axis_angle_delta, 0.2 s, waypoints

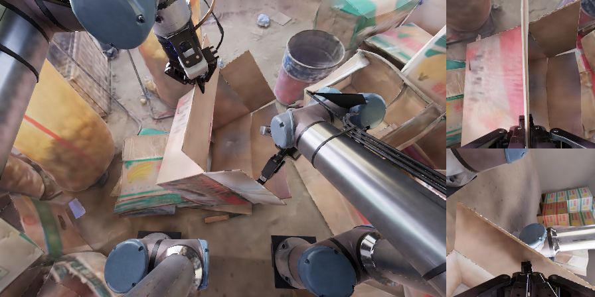R 213 -92 427, -70 61 -38, -23 31 92, 0. L 434 78 570, 0 -19 -98, -3 -98 19, 5. Camera 82 0 945, 42 3 -91, 3 -100 -1

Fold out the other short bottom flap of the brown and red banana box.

right position: -0.7 -1.2 0.7; rotation: -0.20 -0.14 -0.97 0.5; gripper: 0.0
left position: 0.0 0.0 0.0; rotation: -0.15 -0.99 -0.04 0.1; gripper: 0.0
